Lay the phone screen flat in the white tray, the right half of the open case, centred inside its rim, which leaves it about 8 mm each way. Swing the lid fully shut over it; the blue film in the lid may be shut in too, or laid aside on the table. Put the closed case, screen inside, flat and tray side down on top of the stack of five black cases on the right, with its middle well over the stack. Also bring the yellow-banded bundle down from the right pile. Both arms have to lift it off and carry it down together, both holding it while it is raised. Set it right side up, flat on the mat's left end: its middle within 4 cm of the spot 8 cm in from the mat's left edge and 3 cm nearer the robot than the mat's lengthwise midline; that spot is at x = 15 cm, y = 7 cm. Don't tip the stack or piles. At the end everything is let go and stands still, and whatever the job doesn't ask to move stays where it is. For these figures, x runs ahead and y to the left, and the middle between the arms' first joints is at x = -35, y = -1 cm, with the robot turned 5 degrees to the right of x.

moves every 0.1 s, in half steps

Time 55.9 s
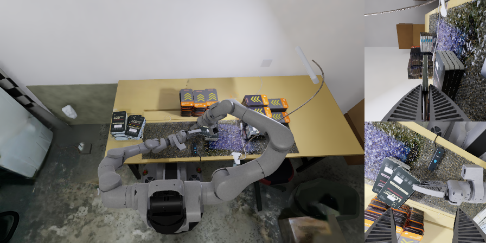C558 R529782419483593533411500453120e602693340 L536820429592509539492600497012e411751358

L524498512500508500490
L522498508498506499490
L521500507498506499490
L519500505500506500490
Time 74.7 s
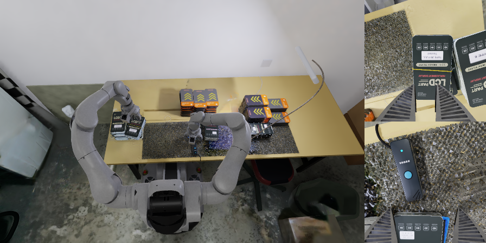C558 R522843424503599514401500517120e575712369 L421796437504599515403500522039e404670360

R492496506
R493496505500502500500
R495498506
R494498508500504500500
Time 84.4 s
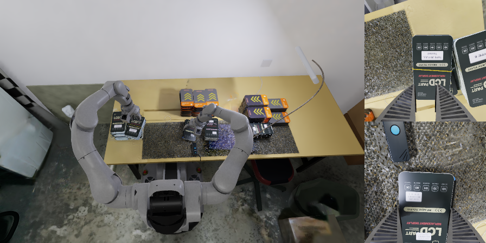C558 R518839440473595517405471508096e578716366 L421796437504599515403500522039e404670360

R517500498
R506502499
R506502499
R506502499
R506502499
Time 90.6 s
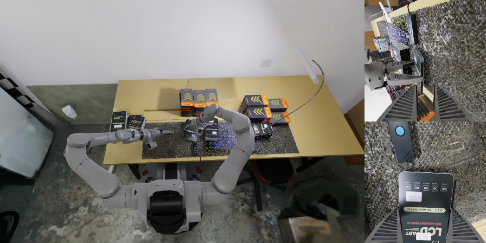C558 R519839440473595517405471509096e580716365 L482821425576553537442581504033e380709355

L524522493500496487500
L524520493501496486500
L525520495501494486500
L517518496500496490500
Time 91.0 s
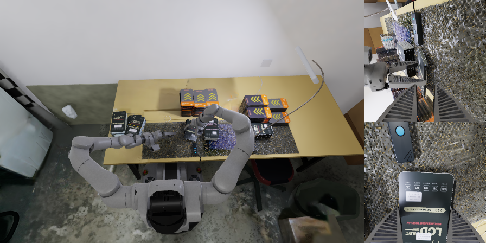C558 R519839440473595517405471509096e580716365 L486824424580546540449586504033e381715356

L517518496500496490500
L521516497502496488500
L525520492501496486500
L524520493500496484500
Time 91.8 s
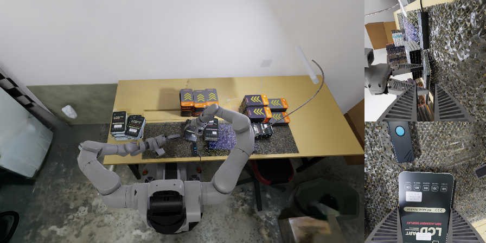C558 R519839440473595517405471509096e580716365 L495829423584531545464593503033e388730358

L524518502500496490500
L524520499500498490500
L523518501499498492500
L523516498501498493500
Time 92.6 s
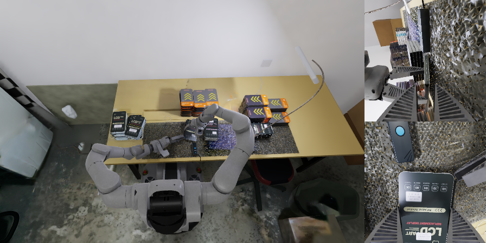C558 R519839440473595517405471509096e580716365 L502834424585524547471596504033e395739359

L512506507
L511506506
L509506505
L510506503
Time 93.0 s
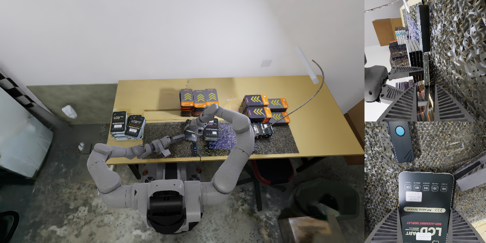C558 R519839440473595517405471509096e580716365 L504834425585524547471596504033e397740359

L510506503
L509506502
L509506502
L507506504
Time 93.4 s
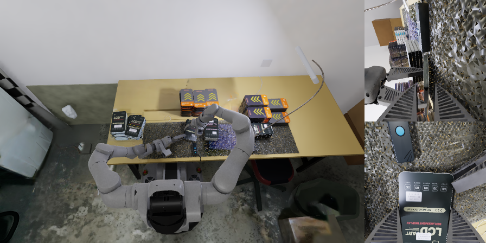C558 R519839440473595517405471509096e580716365 L506835426585524547471596504033e399741360

L507506504
L509504502
L509504502
L509506505
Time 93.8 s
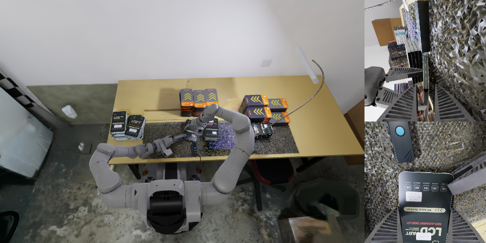C558 R519839440473595517405471509096e580716365 L507836427585524547471596504033e400741360

L509506505
L507504501
L504502498
hold
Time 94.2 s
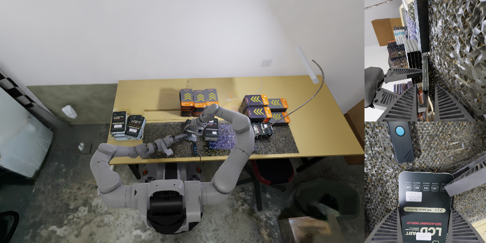C558 R519839440473595517405471509096e580716365 L508836427585524547471596504033e402742360

hold
hold
L500502500498498499468
L500502500498498499468
L500502500500500500487
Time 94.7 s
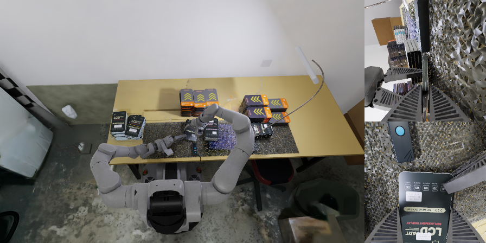C558 R519839440473595517405471509096e580716365 L508836428585524547471596503012e402742360

L500500500500500500490
L500500500500500500490
L500500500500500500490
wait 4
R500500500500500500526
R500500500500500500526
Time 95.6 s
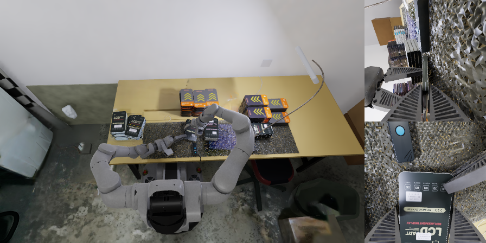C558 R519839440473595517405471509111e580716365 L508836428585524547471596503012e402742360

R500500500500500500516
hold
hold
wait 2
R503486497
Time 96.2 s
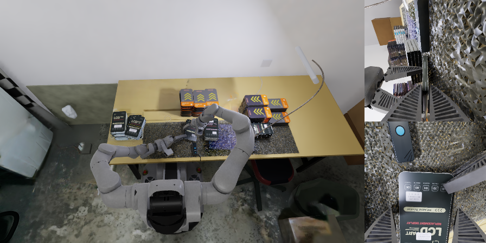C558 R519839440473595517405471509119e580716365 L508836428585524547471596503012e402742360

R507474495
R515436489
R524404481
R524386481
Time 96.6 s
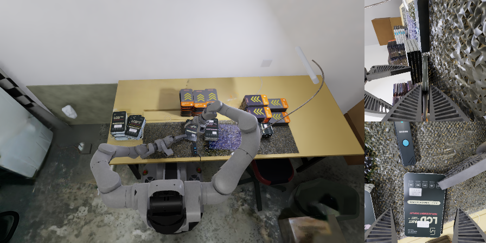C558 R522825437473595517405471509119e585709362 L508836428585524547471596503012e402742360

R525384479
R520398475505490497500
R516412474511482493500
R513426472515474489500
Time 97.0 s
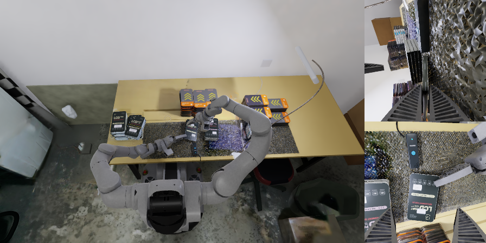C558 R526807432475595519403475500119e592699355 L508836428585524547471596503012e402742360

R511432470516470487500
R509436466517468486500
R509438464517468486500
R509438464517466486500
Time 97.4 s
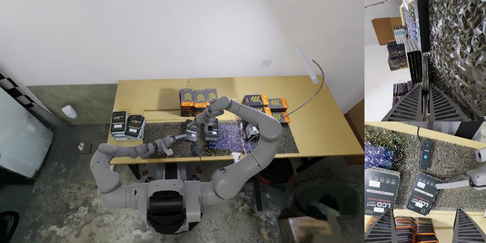C558 R528795426480594526404486475119e597693348 L508836428585524547471596503012e402742360

R511438465517466486500
R509438464517468486500
R508438465517468486500
R504460480512480492500
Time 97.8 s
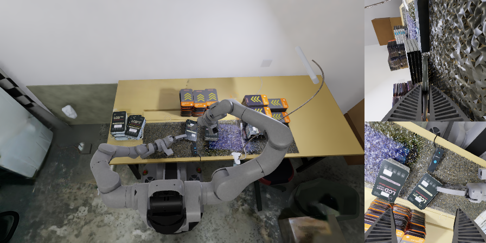C558 R530784420483593532411499455119e601690341 L508836428585524547471596503012e402742360

R499482494504494498500
hold
hold
hold
hold
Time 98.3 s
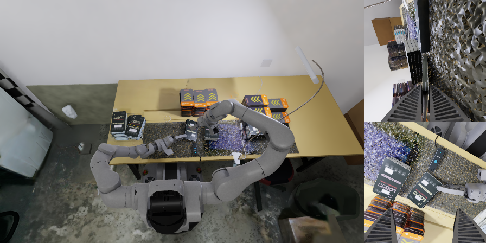C558 R530783419483593533411500453119e602690340 L508836428585524547471596503012e401742360

hold
L500468500499500486490
L500434500496500473490
L505428504495500468490
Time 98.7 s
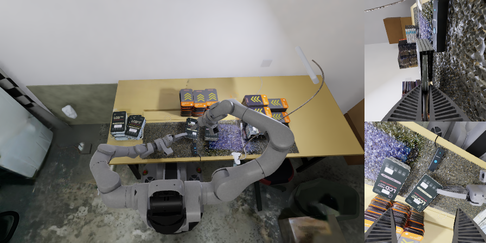C558 R530783419483593533412500453119e602690340 L509828428587514547483599502012e401742360

L513436503495500468490
L523466501497502482490
L528488500497504495490
L530494504
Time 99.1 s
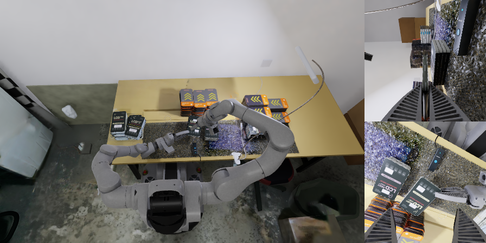C558 R530783419483593533412500453119e602690340 L513822428589505545494600500012e403744360

L532492505499504502490e507504501
L532492505e507504501
L526498500499504502490
L523500501
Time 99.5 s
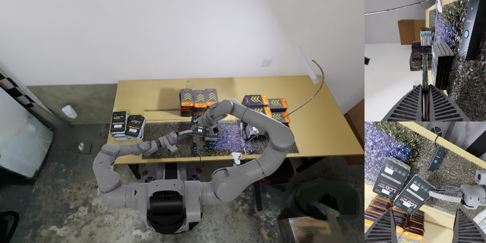C558 R530783419483593533412500453119e602690340 L519821428590507543493600499012e405744360

L525496505498504499490
L529496506
L532496505500504500490
L532498503
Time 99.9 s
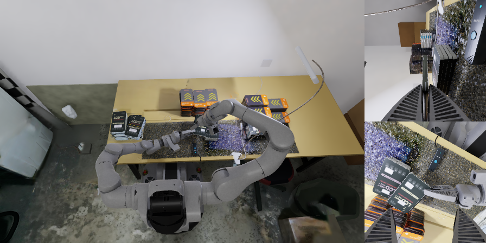C558 R530783419483593533412500453119e602690340 L525820429591507541493600499012e410745361

L532496505497504500490
L532496505
L527496504
L527498504500502500490
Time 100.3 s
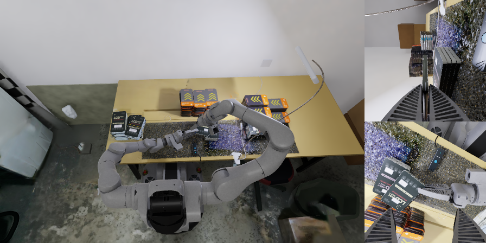C558 R530783419483593533412500453119e602690340 L530820430592508539493600498012e414745362

L527502504499504502490
L529500503
L527498504
L525500505498502499490
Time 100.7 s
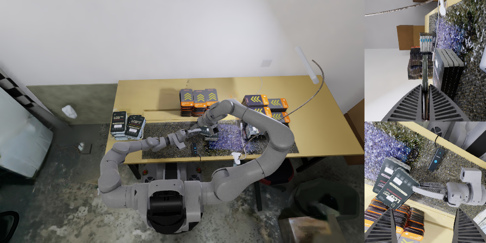C558 R530783419483593533412500453119e602690340 L535821431592509537492600497012e419745363

L522502502
L519498502500504500490
L517498501
L516498503
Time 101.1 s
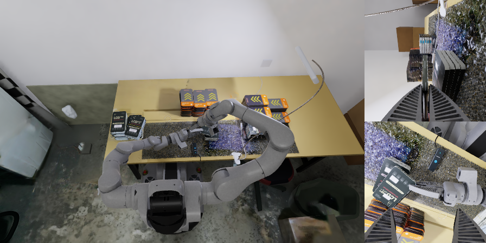C558 R530783419483593533412500453119e602690340 L539821431593509536491600497012e423746363

L512498502
L506504499
L503508500
L503508500
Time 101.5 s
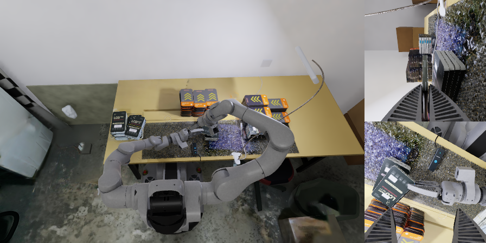C558 R530783419483593533412500453119e602690340 L540822431593509536492600497012e425747363

L501508498
L501508498
L503510497
L503510497
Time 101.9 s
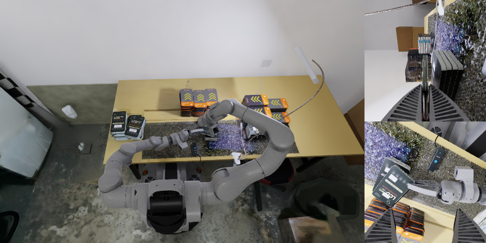C558 R530783419483593533412500453119e602690340 L540823432593509536492600497012e428748362

L503510497
L503512497
L504512495
L504512495
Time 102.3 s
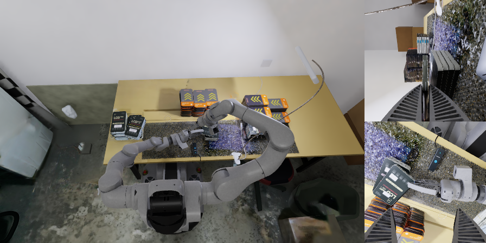C558 R530783419483593533412500453119e602690340 L540825432593509536492600497012e431750361

L501510496
L501506496
L501504496
hold
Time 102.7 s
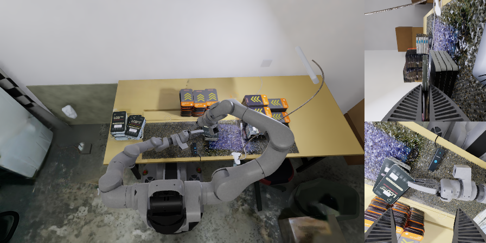C558 R530783419483593533412500453119e602690340 L540826431593509536492600497012e433751360

hold
hold
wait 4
L500500500498500499540
L500500500498500499540
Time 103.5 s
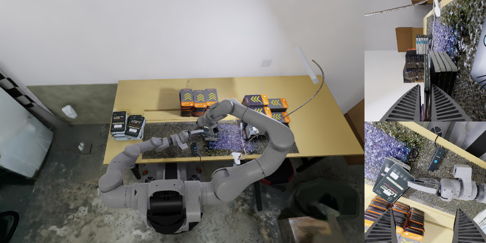C558 R530783419483593533412500453119e602690340 L540827431593509535492600497032e433751360

L502500501500500500540
L500498503500500500526
L500498503500500500518
L499498502500500500508
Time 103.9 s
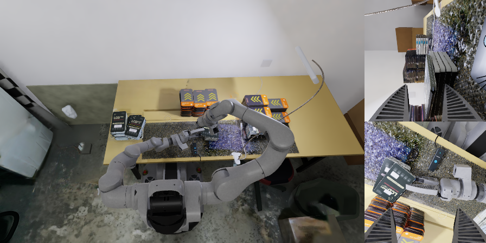C558 R530783419483593533412500453119e602690340 L541827431593509535492600497069e434751360

hold
hold
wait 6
L492500509
L483500517
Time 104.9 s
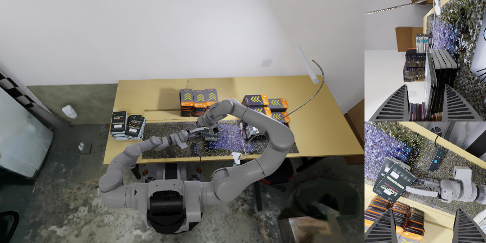C558 R530783419483593533412500453119e602690340 L539826433593509536492600497069e435751359

L482500516
L483500512e530506491
L484502510e524504493
L484498513
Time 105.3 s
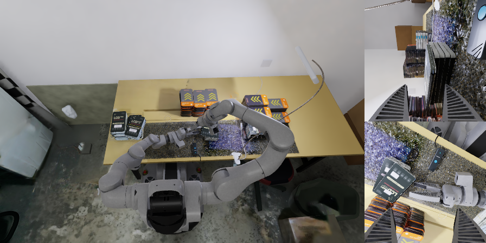C558 R530783419483593533412500453119e602690340 L534826437593509536491600497069e440752358

L491490514
L499480514
L503474513
L504474511
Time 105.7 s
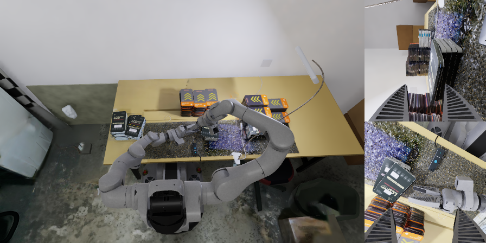C558 R530783419483593533412500453119e602690340 L534822439593509536492600497069e440750359

L511482506
L516490500
L519496492e485496506
L520498491e461494512
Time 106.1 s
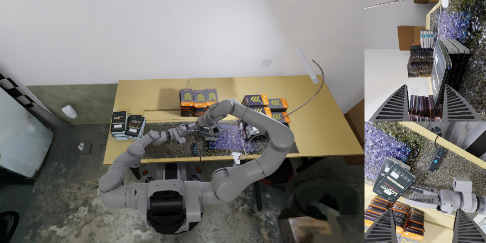C558 R530783419483593533412500453119e602690340 L537819440593508535493600497069e439749360

L512502492
L507512488
L512508489
L515502491
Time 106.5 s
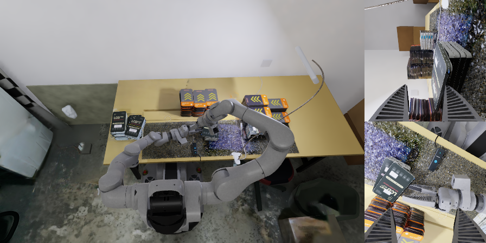C558 R530783419483593533412500453119e602690340 L540820438593509535492600497069e433749361

L515502491
L512502492e502494504
L507502495e503494503
L504494501
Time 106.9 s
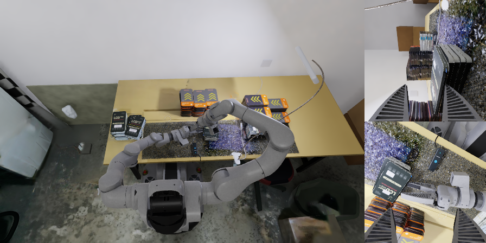C558 R530783419483593533412500453119e602690340 L541820437593509535492600497069e432748361

L493494496
L480494489
L474496494
L465480492
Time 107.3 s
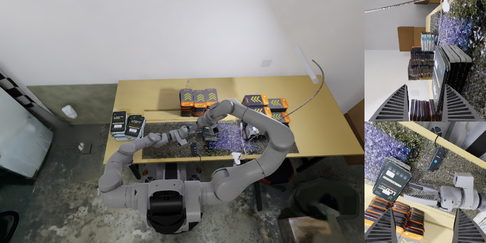C558 R530783419483593533412500453119e602690340 L539819435593508535492600497069e424747362

L460464485
L445436488501500506500
L439418489501500511500
L428420490501504524500e382392502
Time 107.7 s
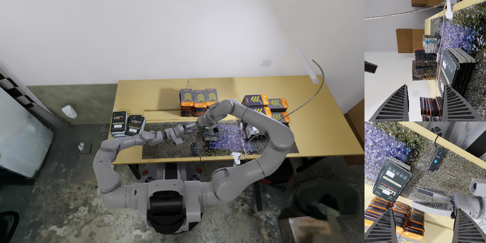C558 R530783419483593533412500453119e602690340 L529808430593515533485599496069e403735363

L419436488502506535500e397378493
L417432494505508538500
L418432492505508535500
L420434484502508535500
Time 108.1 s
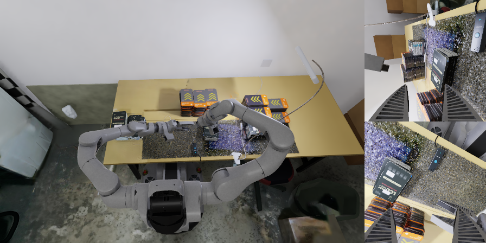C558 R530783419483593533412500453119e602690340 L514797427588539528459591499069e386713360

L422436482501508537500
L424436482504510537500
L424438482504510537500
L455458489501506521500
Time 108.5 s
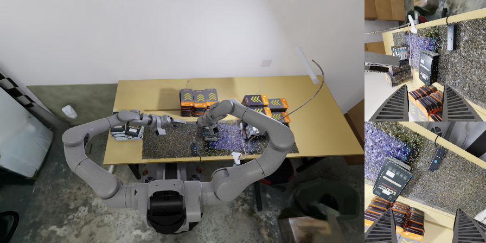C558 R530783419483593533412500453119e602690340 L499787423577560523438579502069e379697354

L486478499502502507500
hold
hold
L498504499
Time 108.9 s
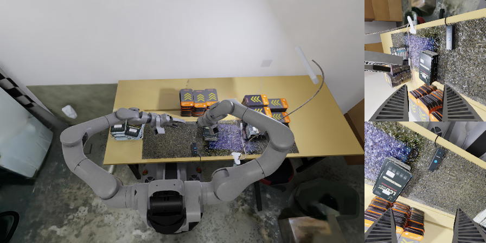C558 R530783419483593533412500453119e602690340 L498785423576561523437578503069e379694353

L498504499
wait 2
L493512499500502503500e506496505
L470538501500510516500e521484515
L437564505502520535500e542464527
L389580515504524552500e563444534
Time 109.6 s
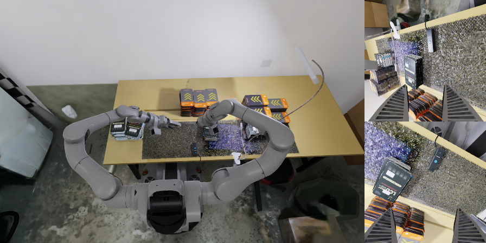C558 R530783419483593533412500453119e602690340 L487797423566573517425565508069e384690356

L337572532505526563500e576428531
L288540553506522572500e583420525
L262494566506516575500e585418513
L264450567507510570500e577426504
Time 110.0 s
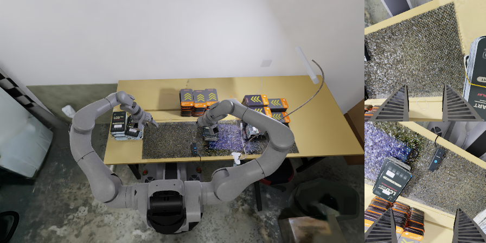C558 R530783419483593533412500453119e602690340 L442805432524596512404521520069e398677360

L302426558507504555500e562440497
L377436539505502535500e541460495
L456464518503502515500e518482497
L493490502
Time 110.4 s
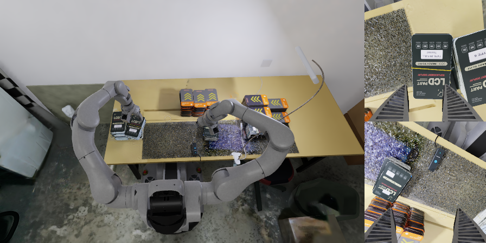C558 R530783419483593533412500453119e602690340 L421796438503599515402500522069e406670360

hold
L503500497
hold
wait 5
L499508507500500500540
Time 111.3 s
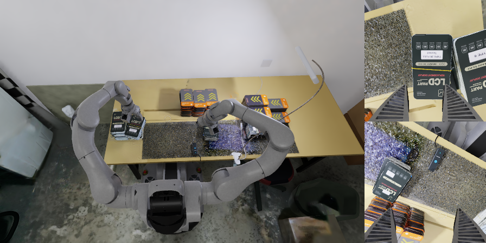C558 R530783419483593533412500453120e602690340 L421796438503599515402500522078e406670360

L496518515500500500540
L495524519500500500534
L496526517498500499515
L496526517498500499508
